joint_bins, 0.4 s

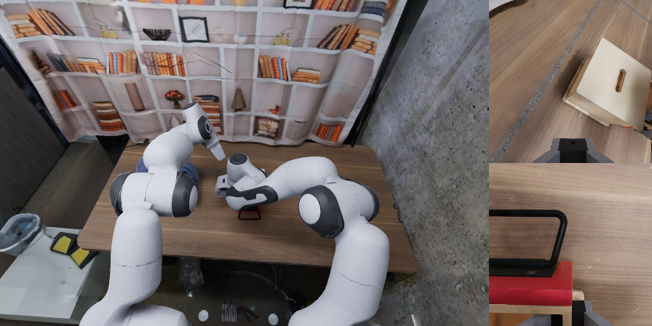R joints -7 39 36 -111 -34 140 -89, 544 33 88, 0 0 -100, -6 100 0, 5. L joints -3 43 -1 -78 -26 113 113, 709 130 193, -11 -41 -91, -85 -44 30, 0. Camera -68 1 1072, 64 1 -76, 5 -100 3

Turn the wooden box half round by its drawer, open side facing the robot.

128 129 128 129 127 128 128 77 128 128 128 128 128 128 128 0
